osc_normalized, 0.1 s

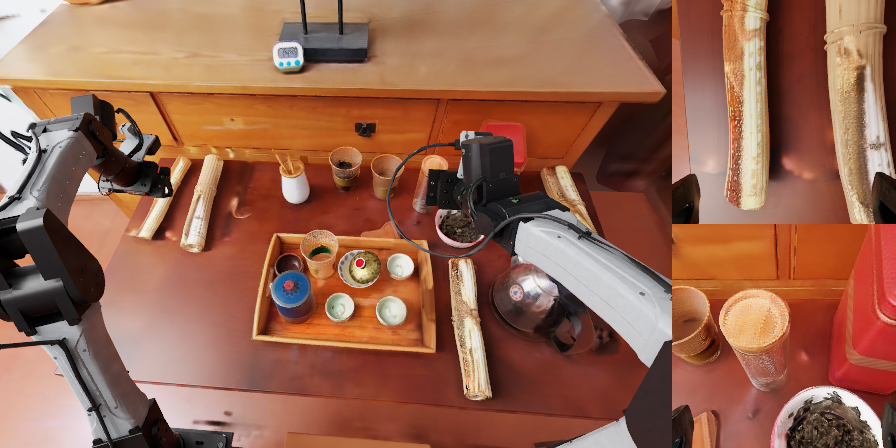R 477 -193 173, 80 0 -60, 0 -100 1, 89. L 481 462 113, 34 6 -94, -4 -100 -8, 85. Camera 13 -1 698, 56 6 -83, 6 -100 -3

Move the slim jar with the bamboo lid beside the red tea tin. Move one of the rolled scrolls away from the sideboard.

[0.025, 0.018, -0.021, -0.001, -0.013, -0.001, -0.81, 0.025, 0.012, -0.028, 0.008, 0.004, 0.001, -0.73]
